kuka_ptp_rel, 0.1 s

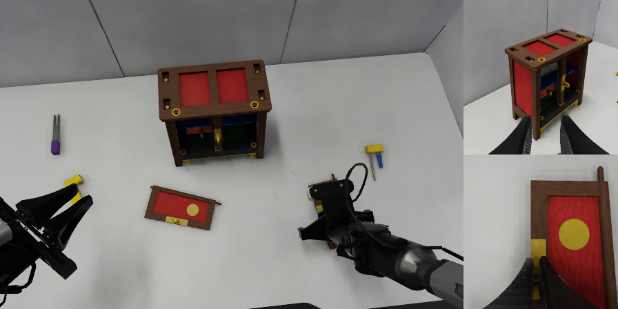R joints 27 102 -32 -70 10 84, 292 -205 25, 42 4 -91, 15 -99 3, 4. L joints 17 63 -32 -88 55 112, 297 206 290, 71 -64 -31, -67 -74 0, 21. Camera 156 6 760, 37 -4 -93, -9 -100 1

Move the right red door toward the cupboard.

R: PTP_REL {A1 0.00, A2 0.04, A3 -0.04, A4 -0.05, A5 0.00, A6 0.03}
R: GRIP(0.0)
L: GRIP(20.4)
